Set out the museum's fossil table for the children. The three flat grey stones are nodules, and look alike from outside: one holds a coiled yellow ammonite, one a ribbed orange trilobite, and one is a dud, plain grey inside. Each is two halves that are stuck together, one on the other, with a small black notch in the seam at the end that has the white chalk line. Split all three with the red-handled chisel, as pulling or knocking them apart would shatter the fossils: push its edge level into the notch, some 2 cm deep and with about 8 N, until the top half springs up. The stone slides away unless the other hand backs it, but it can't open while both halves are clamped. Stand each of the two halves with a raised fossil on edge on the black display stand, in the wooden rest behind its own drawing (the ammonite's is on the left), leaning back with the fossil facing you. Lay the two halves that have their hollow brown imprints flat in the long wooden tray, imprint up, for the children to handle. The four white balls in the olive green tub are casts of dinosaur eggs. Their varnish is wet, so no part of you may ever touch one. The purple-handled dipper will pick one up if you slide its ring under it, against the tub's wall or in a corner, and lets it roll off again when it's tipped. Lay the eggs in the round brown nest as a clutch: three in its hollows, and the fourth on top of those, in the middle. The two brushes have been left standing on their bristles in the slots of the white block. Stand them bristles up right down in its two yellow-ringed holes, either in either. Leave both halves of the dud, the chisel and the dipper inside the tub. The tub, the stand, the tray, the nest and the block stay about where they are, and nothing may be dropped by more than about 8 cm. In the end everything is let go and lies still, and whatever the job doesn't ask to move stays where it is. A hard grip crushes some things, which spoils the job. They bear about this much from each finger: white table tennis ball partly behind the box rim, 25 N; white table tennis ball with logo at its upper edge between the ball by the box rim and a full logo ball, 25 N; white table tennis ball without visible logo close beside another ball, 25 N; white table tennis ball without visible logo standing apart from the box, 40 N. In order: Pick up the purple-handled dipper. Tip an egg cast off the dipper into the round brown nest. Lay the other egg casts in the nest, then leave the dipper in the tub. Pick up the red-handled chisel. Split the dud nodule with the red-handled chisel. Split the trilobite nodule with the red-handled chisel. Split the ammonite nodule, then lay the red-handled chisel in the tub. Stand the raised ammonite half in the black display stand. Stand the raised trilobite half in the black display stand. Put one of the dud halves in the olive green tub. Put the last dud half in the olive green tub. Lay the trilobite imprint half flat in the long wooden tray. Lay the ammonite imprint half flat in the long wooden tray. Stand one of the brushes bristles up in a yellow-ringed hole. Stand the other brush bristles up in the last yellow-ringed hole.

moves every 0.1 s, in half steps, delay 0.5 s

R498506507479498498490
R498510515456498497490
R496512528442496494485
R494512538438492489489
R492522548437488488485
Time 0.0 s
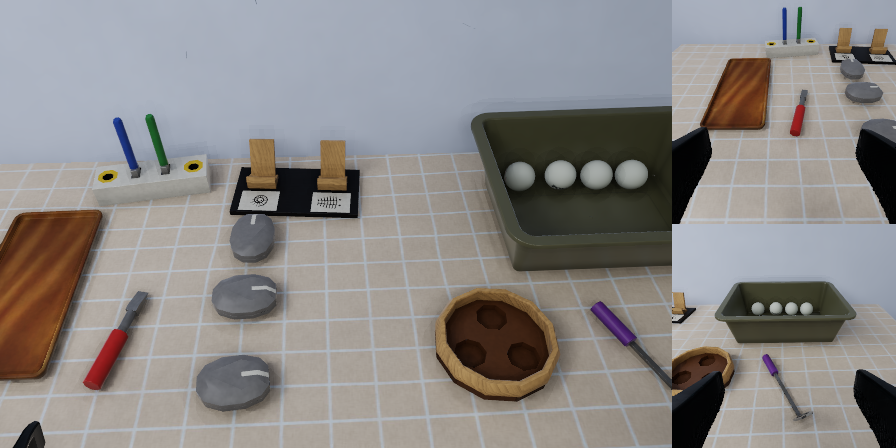C546 R579594296500525597600498500100 L429597294496536593600503503100

R492528556435484486490
R489534568437478485485
R487538577437474488489
R487544591441468489485
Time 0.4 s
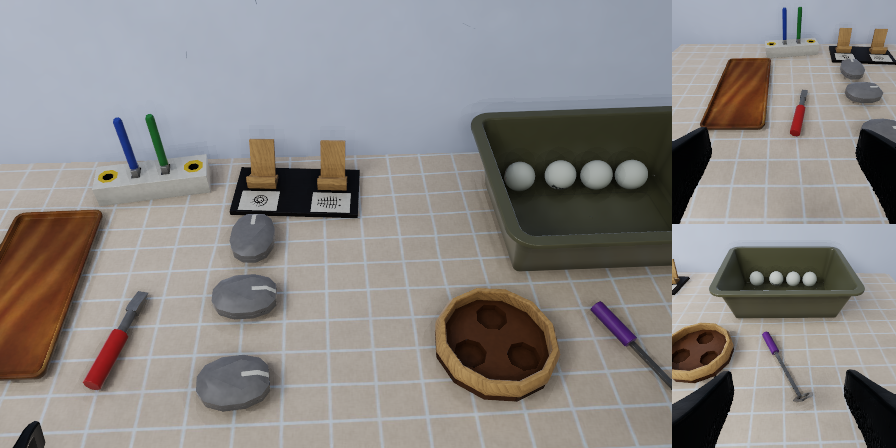C546 R578597299500552585600497502080 L429597294496536593600503503100

R485550601444464492490
R482556607452460495487
R480558608459458500491
R486554579474470502495
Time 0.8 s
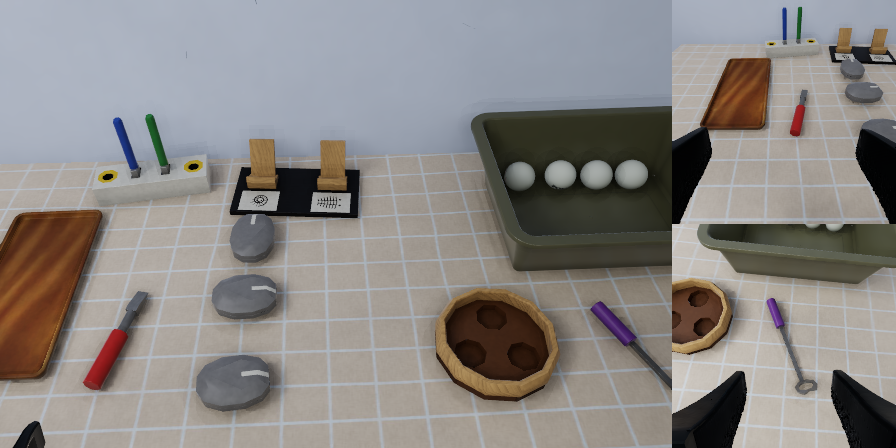C546 R576602310497580560598492516060 L429597294496536593600503503100

R488548546486482502500
R494534520494492500500
R497522511
R498510510
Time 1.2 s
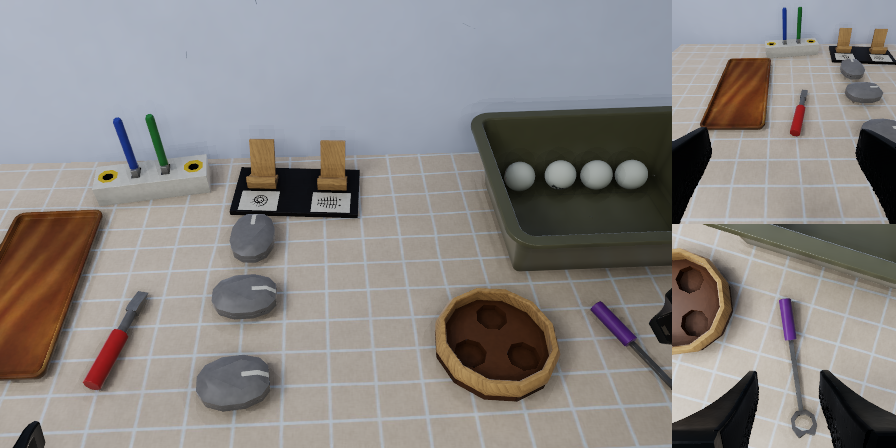C546 R573612328490594531592497538042 L429597294496536593600503503100

R500502511
R500500508
R498500507
R498500507
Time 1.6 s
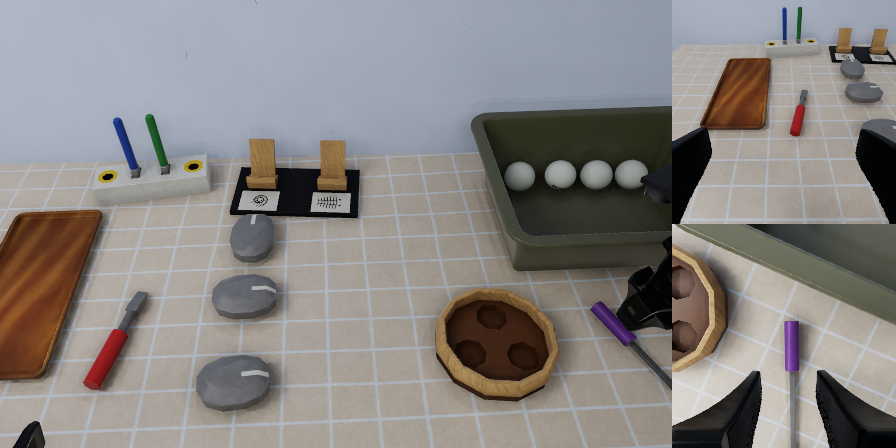C546 R572619333488596523590501545042 L429597294496536593600503503100

R498500507
R498500507
R500500506
hold
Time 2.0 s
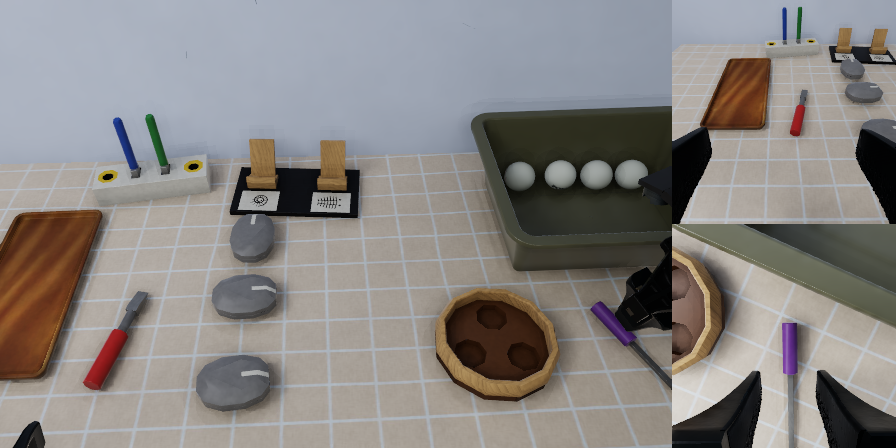C546 R572619334488596524589500545042 L429597294496536593600503503100

hold
hold
hold
hold
R497520506
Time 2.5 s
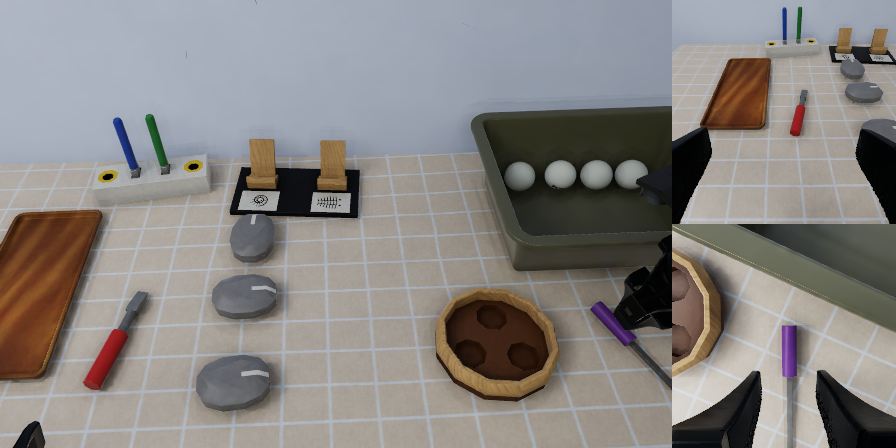C546 R572619334488596524589500545042 L429597294496536593600503503100

R492540512
R492550515
R492552515
R494546511
R495538507
R497526503 L546496512495536524491
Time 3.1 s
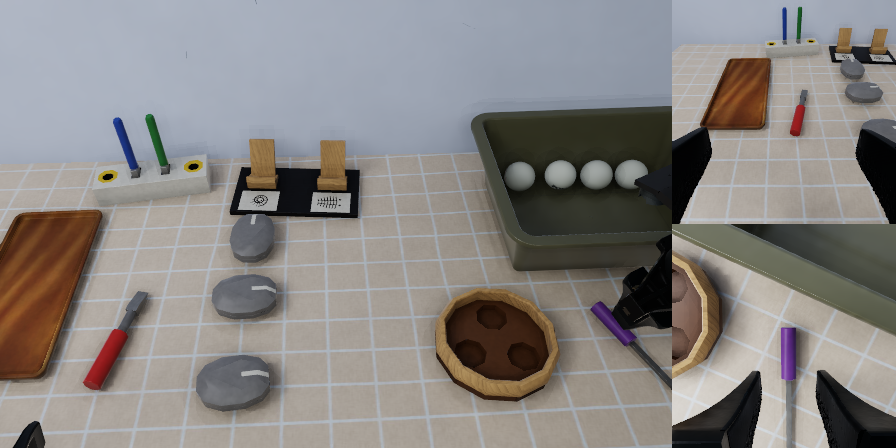C546 R572622336488596525589500545042 L429597294496536593600503503100

R499518501 L593492521490572548491
R499510499 L633486529495598568487
R500506497 L649476534504608575491
R499502496 L659478533517608574488
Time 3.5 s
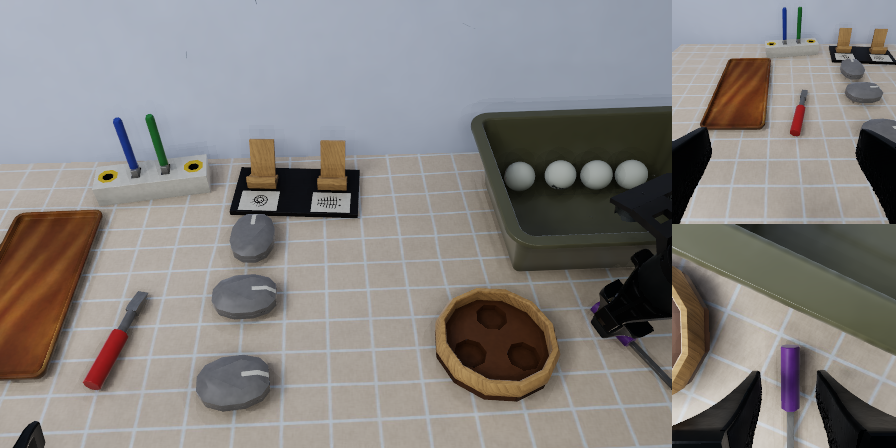C546 R570630338488596525589500546042 L429597294496536593600503503100

R499502496 L664482530527606570491
R500502497 L667486525534604561487
R502502496 L668490522538602552491
R500502497499502501460 L670492519541602541487
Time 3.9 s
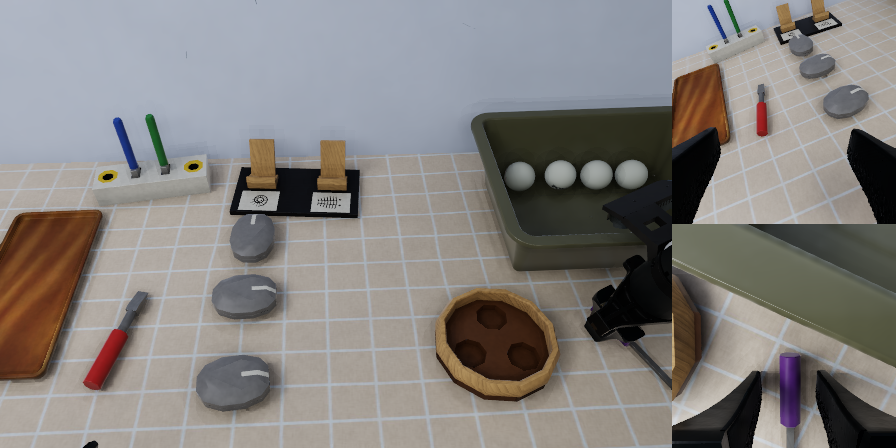C546 R570632339488596525589500546042 L447599297527548584584530456084

R500502497500502500460 L671496514540602531491
R499462484498504504473 L671500508539604521487
R500420470498508507486 L668504505538604514491
R459414453489526526486 L667506501541608506487
